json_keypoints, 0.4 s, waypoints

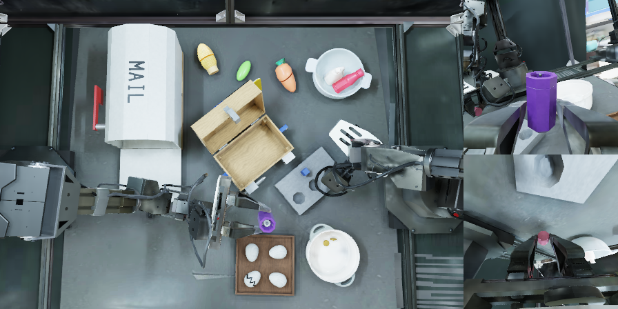R 120 -312 38, 28 -24 -93, 64 77 -1, 23. L -62 -72 123, -19 -98 5, -96 17 -23, 30. Camera -8 0 851, 11 -1 -99, 0 -100 1
{"right": {"points": [85.8, -283.1, 149.1, 106.1, -328.7, 37.8, 133.5, -295.5, 37.6]}, "left": {"points": [-40.0, 45.6, 116.9, -86.3, -68.0, 117.5, -38.1, -76.4, 129.3]}}

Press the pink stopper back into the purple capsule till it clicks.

{"right": {"points": [55.7, -247.0, 233.5, 49.0, -243.6, 113.3, 61.7, -228.3, 114.7]}, "left": {"points": [-39.9, 45.5, 117.0, -71.8, -70.6, 121.2, -52.7, -73.9, 125.9]}}
